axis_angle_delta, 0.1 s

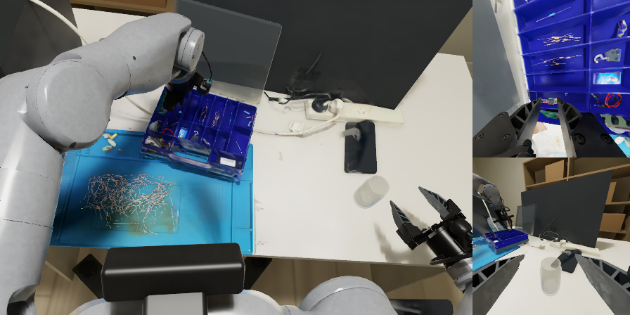R 276 -494 147, 92 37 -14, 37 -93 0, 82. L 587 -8 79, 27 -7 -96, -89 37 -27, 26. Camera 1 0 843, 47 -16 -87, -7 -99 14

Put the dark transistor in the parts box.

right gripper: 8.2
left position: 0.0 -0.1 -1.2; gripper: 3.8
